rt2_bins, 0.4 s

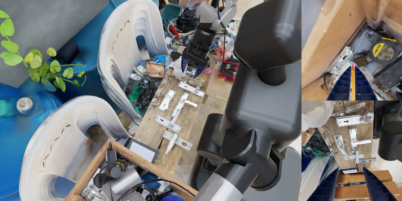R 237 -176 212, 6 41 -91, -97 22 3, 53. L 419 378 138, 38 -9 -92, -82 -49 -30, 8. Camera 196 433 1295, 14 -36 -92, -94 -35 0

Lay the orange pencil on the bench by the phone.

0 128 128 128 128 128 128 121 113 121 188 128 128 128 255
